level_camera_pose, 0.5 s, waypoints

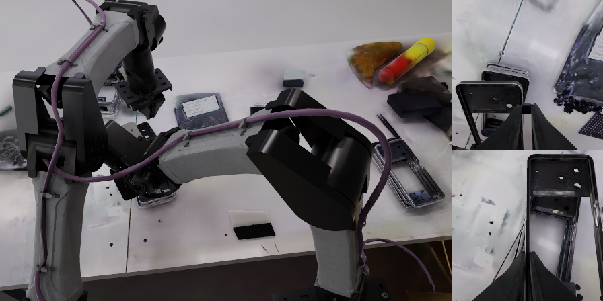R -180 622 399, -32 80 51, 84 -1 54, 4. L -170 592 539, -2 100 2, 84 1 54, 9. Camera 706, 0 81 59, 100 0 0
R455656350468580551584499554004 L458648385498600502584501554009

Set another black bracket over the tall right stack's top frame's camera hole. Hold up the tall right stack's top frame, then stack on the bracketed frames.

R455656350468580551584499554000 L453650381497600502584501554004
